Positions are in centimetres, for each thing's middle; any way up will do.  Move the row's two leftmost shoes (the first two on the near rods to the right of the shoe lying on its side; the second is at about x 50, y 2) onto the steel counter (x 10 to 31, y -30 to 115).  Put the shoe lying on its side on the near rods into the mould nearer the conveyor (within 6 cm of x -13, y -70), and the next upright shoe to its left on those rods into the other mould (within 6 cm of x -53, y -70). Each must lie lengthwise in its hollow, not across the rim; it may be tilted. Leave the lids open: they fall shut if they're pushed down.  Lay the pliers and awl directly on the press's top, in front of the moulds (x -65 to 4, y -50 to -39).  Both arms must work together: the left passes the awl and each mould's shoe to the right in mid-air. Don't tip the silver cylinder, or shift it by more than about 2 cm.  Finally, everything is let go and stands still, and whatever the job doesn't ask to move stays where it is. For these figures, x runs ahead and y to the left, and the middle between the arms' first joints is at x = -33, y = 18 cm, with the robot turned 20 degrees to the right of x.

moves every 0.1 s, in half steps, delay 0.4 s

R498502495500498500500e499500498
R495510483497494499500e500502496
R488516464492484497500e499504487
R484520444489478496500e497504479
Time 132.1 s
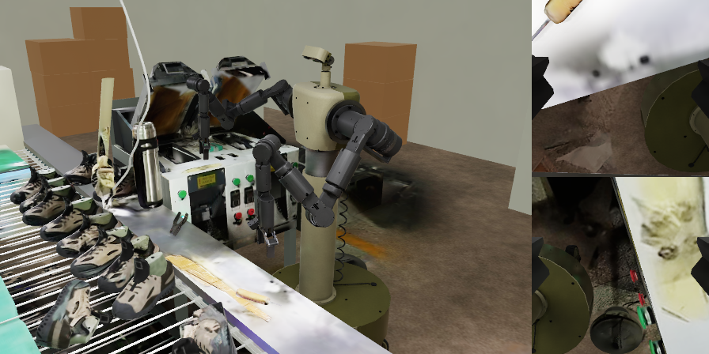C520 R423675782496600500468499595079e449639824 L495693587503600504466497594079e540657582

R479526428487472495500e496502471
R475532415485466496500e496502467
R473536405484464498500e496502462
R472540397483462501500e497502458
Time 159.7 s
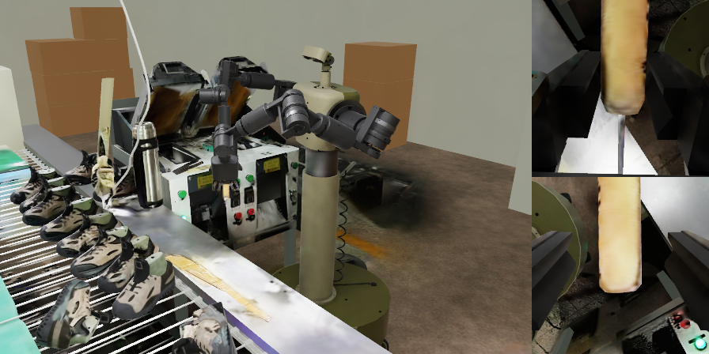C520 R457672687501599485400500494055e452586769 L457677672497587550600500507026e516571600

R500504500
R500502500500500500460
R500502500500500500460
R499500498500500500460
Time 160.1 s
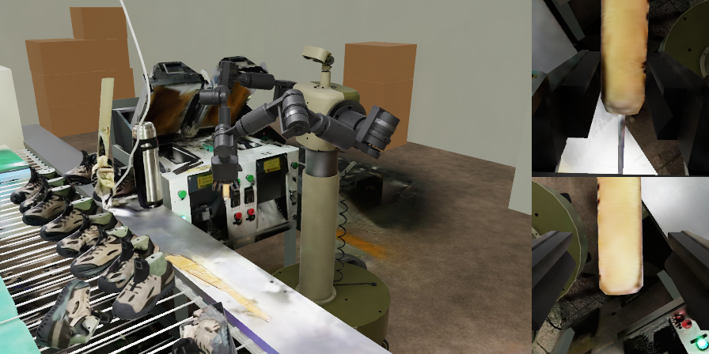C520 R457673687501599485400500495055e452587770 L457677672497587550600500507026e516571600

R500500500500502500474
R500500500500502500474
R500500500500502500474
hold
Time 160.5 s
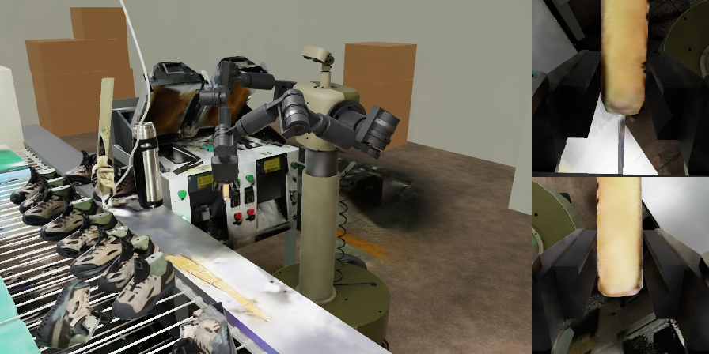C520 R457673687501599485400500495026e452587770 L457678672497587550600500507026e516571600

hold
hold
hold
L500500500500500500540
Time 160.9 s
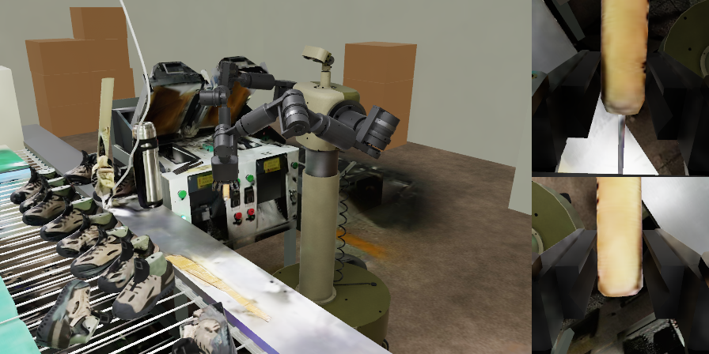C520 R457673687501599485400500495026e452587769 L457678672497587550600500507026e516571600

L500500500500500500540
L500500500500500500540
L500500500500500500529
L500500500500500500514
L500500500500500500508
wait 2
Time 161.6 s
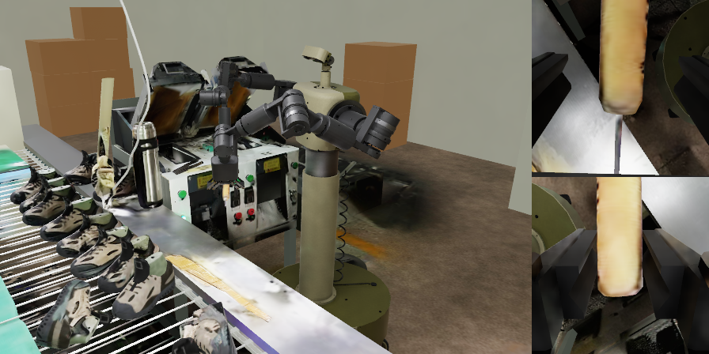C520 R457673687501599485400500497026e452587770 L457678672496587549600500507066e516571600

hold
hold
L500490491
L502480484
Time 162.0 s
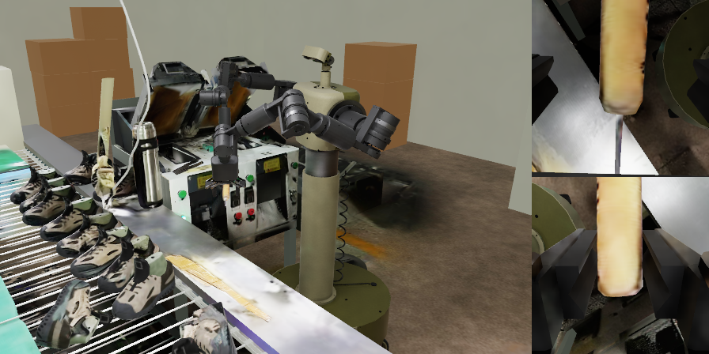C520 R457673687501599485400500497026e452587770 L457678672496587550600500507075e516571600

L501478482
L501478482
L501478482
L501478482
L502484486
L502492495
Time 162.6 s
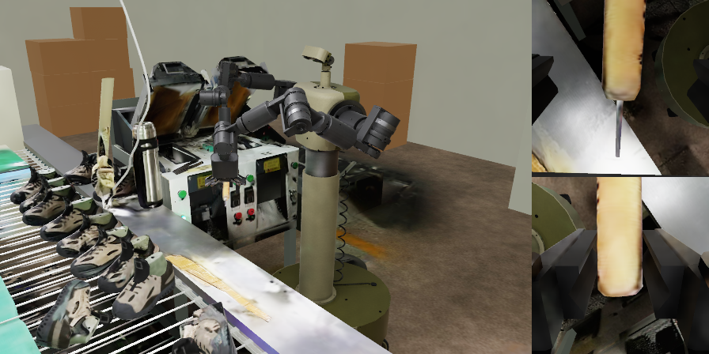C520 R457673687501599485400500497026e452587770 L457674670496587550600500507075e518569598

hold
hold
hold
R495500502e500496500
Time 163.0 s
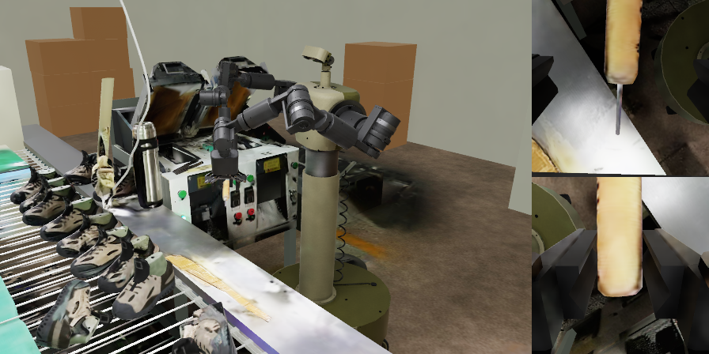C520 R457673687501599485400500497026e452587770 L457670667496587550600500508075e519567596

R481500513502498504490e499488507
R464498527501496508490e495480519
R444496542503498512490e491468534
R430496559505498515490e491458543
R419494575505498515490e492448556
R410490592505500515490e495440568
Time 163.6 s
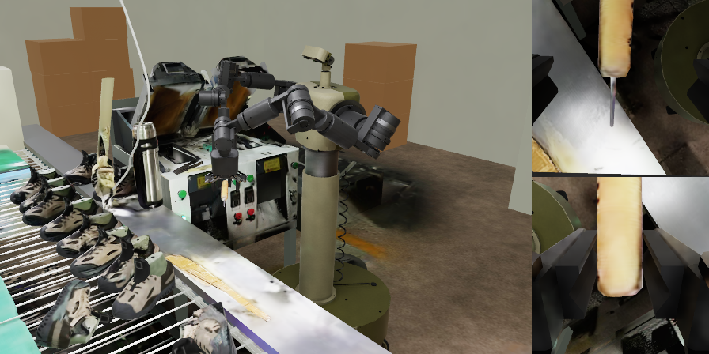C520 R454674689499599486400498495026e452585771 L457670667496587550600500508075e520567596

R404486610507500516490e502434578
R404484630509502516490e507432586
R410482647506508513490e516428596
R418480661504512509490e526428604
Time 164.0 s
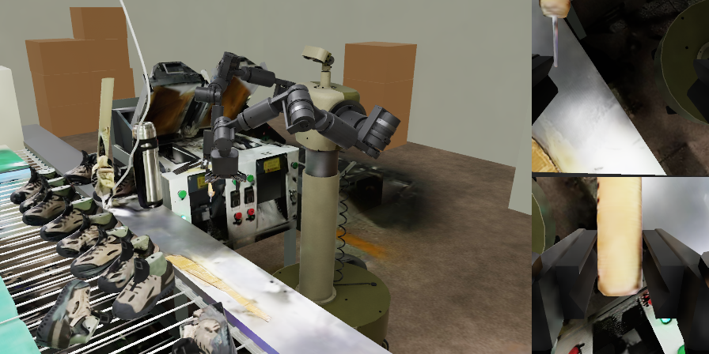C520 R439673703488599489401488493026e451576781 L457670667496587550600500508075e520567596

R430480673503514507490e536432607
R448482680502518504490e547438611
R468484680498522501490e556446613
R488488676494524501490e563454614
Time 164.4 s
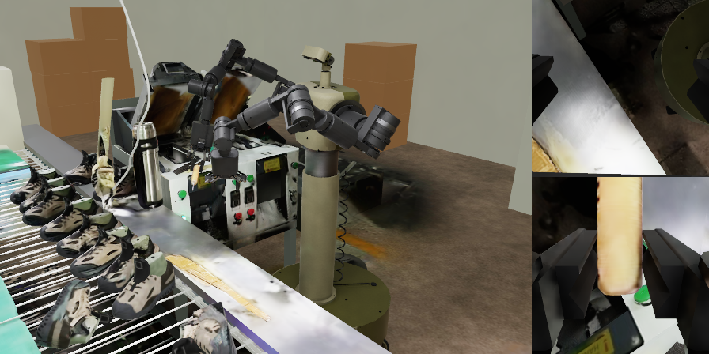C520 R419670732478597495403478494026e453562800 L457670667496587550600500508075e520567596

R505496666488528499490e572464613
R523504652483530497490e576476608
R537512634481530495490e578486603
R548520614479530496490e577496595
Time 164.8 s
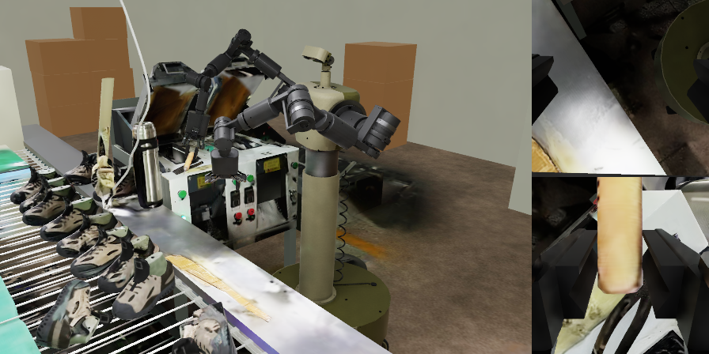C520 R410667770476597499403476507026e463550823 L457670667496587550600500508075e520567596

R554526592477530497490e574506588
R556528573476528495490e570514579
R557530554476526495490e563520568
R552530538477524497490e557524560
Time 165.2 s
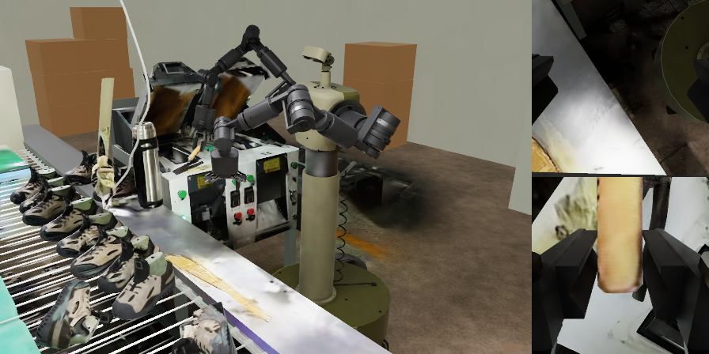C520 R416669801477597492406480529026e478545845 L457670667496587550600500508075e520567596

R549530527479522496490e549524551
R542526516483520497490e540524541
R532520508486514498490e530520533
R523514503488510499490e520516522
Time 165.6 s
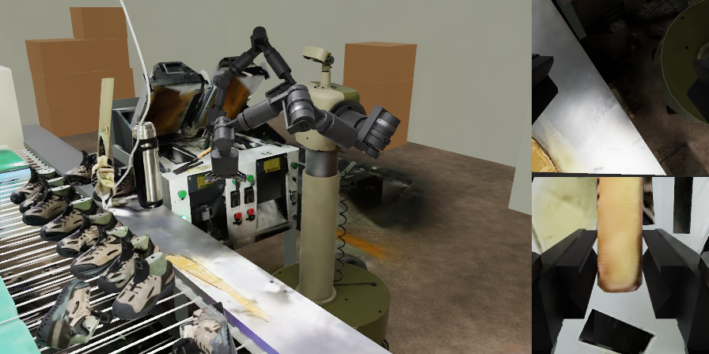C520 R428675816478595480414490550026e492548861 L457670667496587550600500508075e520567596

R513510501493508499490e512510512
R504504498e502504505
hold
hold
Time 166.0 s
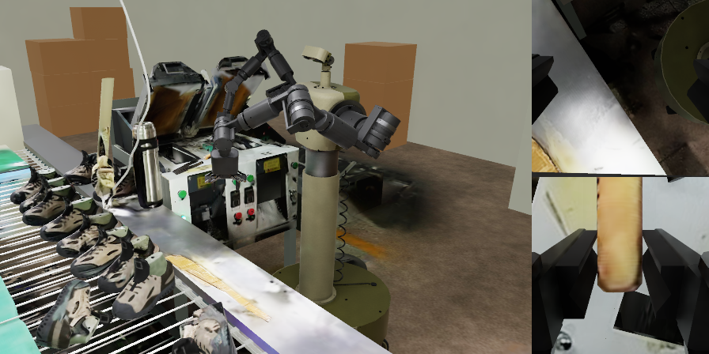C520 R436680819477593472420498560026e500552869 L457670667496587550600500508075e520567596

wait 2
R500512500
R500524500
R501528502
R500526500e488524512
R500524500e490522513
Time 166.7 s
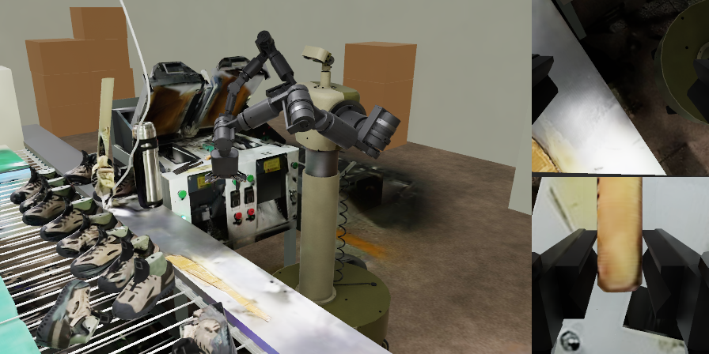C520 R437681819476593471422500562026e501553871 L457670667496587550600500508075e520567596

R500522500
R503512501500500500530
R502504499500500500530
R500502500500500500528
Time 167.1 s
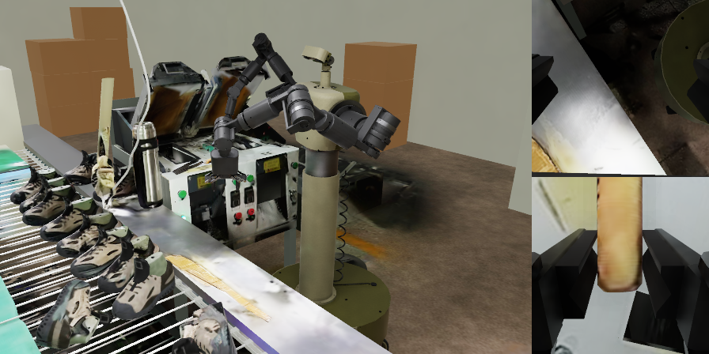C520 R437687819476593470422500562026e498556872 L457670667496587550600500508075e520567596

R500500500500500500510
hold
hold
hold
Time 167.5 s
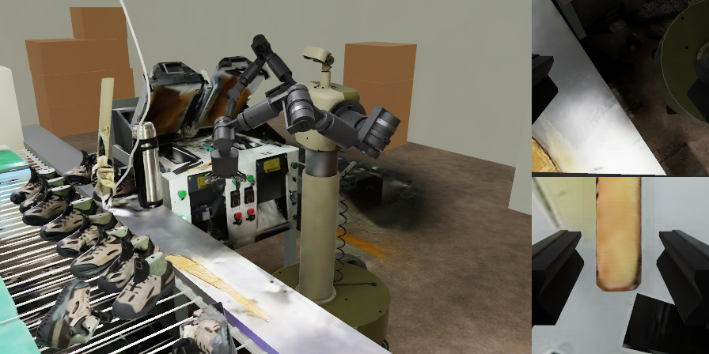C520 R437689819476592470422500562050e497558873 L457670667496587550600500508075e520567596

R500488500
R500476500
R498472501
R500472500
R500470500
R500470500
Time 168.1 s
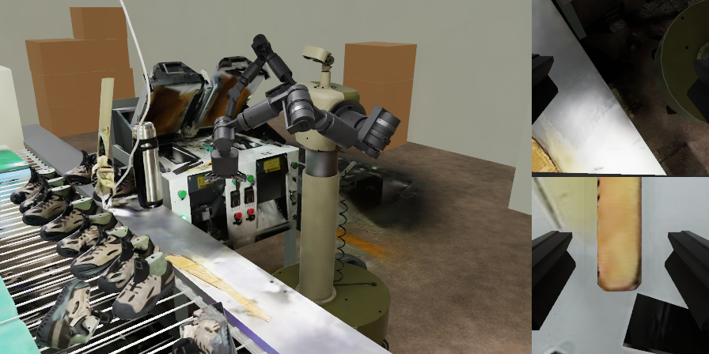C520 R436687819476592470422500562055e498558873 L457670667496587550600500508075e520567596

R498472501
R500484500e515508509
R500494500e507510510
hold
